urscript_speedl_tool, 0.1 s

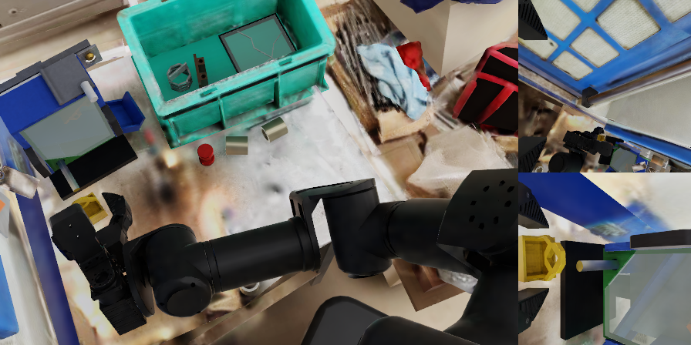R -295 1007 305, -43 62 66, 84 0 54, 73. L -174 492 -144, -45 82 36, 62 -1 79, 108. Camera 1032, 0 94 35, 100 0 0

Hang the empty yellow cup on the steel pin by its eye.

speedl(in_tool([0.004, -0.003, 0.011, 0.00, 0.00, 0.00]), a=5) # right
rq_move(80) # right
speedl(in_tool([0.000, 0.000, 0.000, 0.00, 0.00, 0.00]), a=5) # left
rq_move(0) # left
